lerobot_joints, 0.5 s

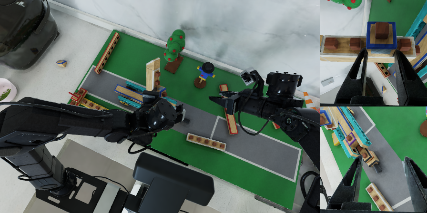R joints 18 107 -97 28 37 -13, 430 -94 213, 21 76 -61, 71 -55 -44, 53. L joints -56 99 -65 0 61 54, 363 107 208, 81 15 -56, -55 -15 -82, 31. Camera 179 19 740, 27 10 -96, 35 -94 0
{"right_j1.pos": 18.4, "right_j2.pos": 106.6, "right_j3.pos": -96.6, "right_j4.pos": 27.9, "right_j5.pos": 37.1, "right_j6.pos": -12.7, "right_grip.pos": 52, "left_j1.pos": -55.5, "left_j2.pos": 99.0, "left_j3.pos": -65.0, "left_j4.pos": -0.3, "left_j5.pos": 61.1, "left_j6.pos": 53.6, "left_grip.pos": 30}

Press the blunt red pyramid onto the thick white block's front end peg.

{"right_j1.pos": 11.2, "right_j2.pos": 107.3, "right_j3.pos": -100.2, "right_j4.pos": 38.0, "right_j5.pos": 35.9, "right_j6.pos": -20.7, "right_grip.pos": 53, "left_j1.pos": -54.3, "left_j2.pos": 98.1, "left_j3.pos": -67.3, "left_j4.pos": 2.6, "left_j5.pos": 56.9, "left_j6.pos": 44.9, "left_grip.pos": 0}
